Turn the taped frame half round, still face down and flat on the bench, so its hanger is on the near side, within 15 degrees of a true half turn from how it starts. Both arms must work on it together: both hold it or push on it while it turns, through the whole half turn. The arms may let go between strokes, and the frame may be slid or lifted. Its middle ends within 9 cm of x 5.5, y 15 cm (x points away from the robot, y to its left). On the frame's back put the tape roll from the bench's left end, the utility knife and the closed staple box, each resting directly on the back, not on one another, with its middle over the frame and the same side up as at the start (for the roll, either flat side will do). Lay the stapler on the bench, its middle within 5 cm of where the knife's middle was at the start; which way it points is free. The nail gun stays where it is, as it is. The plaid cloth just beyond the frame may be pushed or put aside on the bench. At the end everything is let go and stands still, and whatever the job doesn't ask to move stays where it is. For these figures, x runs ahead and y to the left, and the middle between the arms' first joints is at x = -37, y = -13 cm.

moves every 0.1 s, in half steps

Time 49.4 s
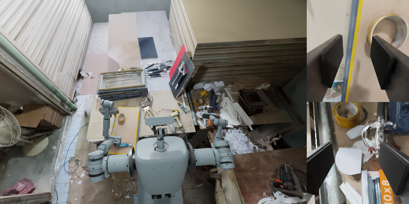C559 R640814409510576564599501483061e636807288 L404804394499600509600500507036e403792331

R626524447498520500500
R615528440498516500500
R605534436498514500500
R597536433498514500500
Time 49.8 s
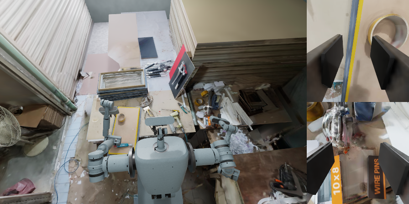C559 R664820397517576562596501472061e642803273 L404804394499600509600500508036e403792331

R568530449498510500500
R547524461498508500500
R522512480
R505504492e509494489
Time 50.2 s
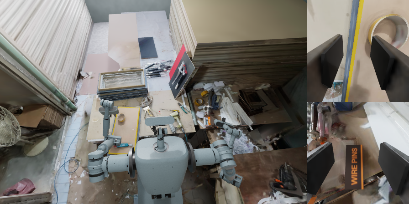C559 R672824391521577561594501467061e642801265 L404804394499600509600500508036e403792331

Re510494495
hold
hold
hold
R498518500503496508500
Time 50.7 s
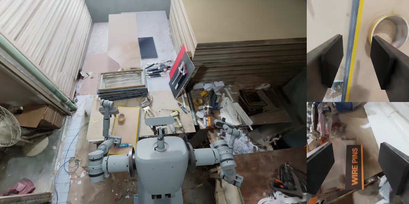C559 R672824391519576562595503468061e643801264 L404804394499600509600501508036e403792331

R494536498505492516500
R496544496501496510500
R498542502
R498540506
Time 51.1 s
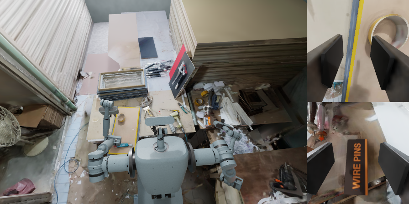C559 R671832391513576563595508470061e641800261 L404804394499600509600501508036e403792331

R499538508
R498534506
R498530506
R500524506
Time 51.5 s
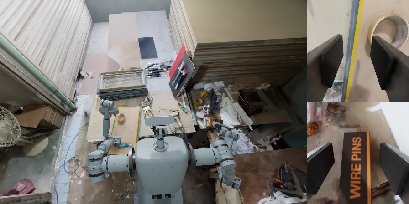C559 R671840392513577563595508470061e639801261 L404804394499600509600501508036e403792331

R500520504
R500512502500498500460
R498502500500498500460
R500500500500500500460
